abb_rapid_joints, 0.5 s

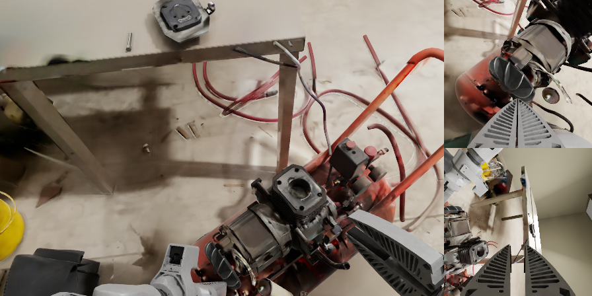R joints 41 -64 -130 -132 -3 -20 -18, 540 42 865, 63 73 -29, 33 9 94, 26. L joints 42 43 20 -86 -75 58 14, 485 252 508, 33 -29 -90, 0 -95 31, 0. Camera 363 142 1353, 47 19 -86, 21 -97 -10
T_ROB_R: MoveAbsJ [40.8,-64.3,-129.5,-131.6,-3.4,-19.6,-18.4], vmax, fine, tool0;
T_ROB_R: g_MoveTo 26.2;
T_ROB_L: MoveAbsJ [41.7,42.8,19.9,-85.8,-75.1,58.4,14.2], vmax, fine, tool0;
T_ROB_L: g_MoveTo 0.0;

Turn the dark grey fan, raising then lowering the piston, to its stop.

T_ROB_R: g_MoveTo 27.6;
T_ROB_L: MoveAbsJ [41.9,43.3,18.8,-86.8,-76.4,59.2,14.5], vmax, fine, tool0;
